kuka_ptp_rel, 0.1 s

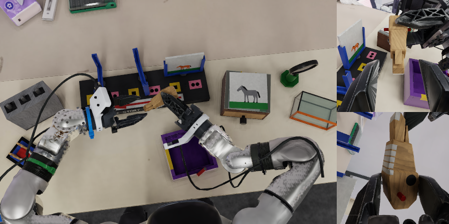R joints -78 -63 99 -41 -33 52 -8, 328 -6 196, 77 64 -2, -21 28 94, 38. L joints -63 76 -62 -3 -83 5 -44, 310 60 194, 23 -95 -23, -95 -27 18, 44. Camera 70 17 958, 28 -3 -96, -11 -99 0

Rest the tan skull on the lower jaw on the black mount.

R: GRIP(0.0)
L: PTP_REL {A1 -0.66, A2 -1.54, A3 -0.25, A4 0.37, A5 0.22, A6 0.44, A7 0.89}
L: GRIP(44.5)
